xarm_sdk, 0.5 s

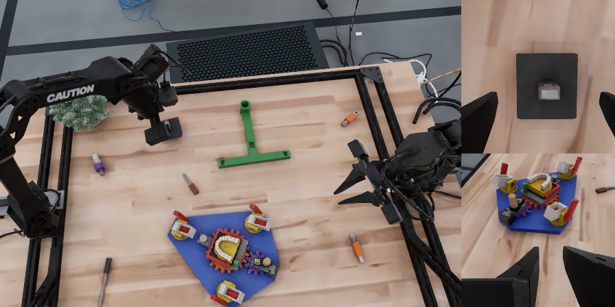R -48 -237 167, -18 82 -55, 98 21 0, 19. L 231 152 72, 5 -26 -96, -98 -18 0, 77. Camera -247 8 884, 41 -3 -91, -10 -99 -2
right.set_servo_cartesian([-48.1, -237.0, 166.8, 179.7, -56.9, 102.6])
right.set_gripper_position(204)
left.set_servo_cartesian([230.8, 151.6, 72.0, -180.0, -15.2, -79.4])
left.set_gripper_position(816)

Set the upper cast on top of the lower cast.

right.set_servo_cartesian([-48.0, -236.9, 166.8, 179.7, -56.9, 102.5])
right.set_gripper_position(195)
left.set_servo_cartesian([231.3, 143.6, 43.0, -179.9, -15.0, -79.2])
left.set_gripper_position(824)
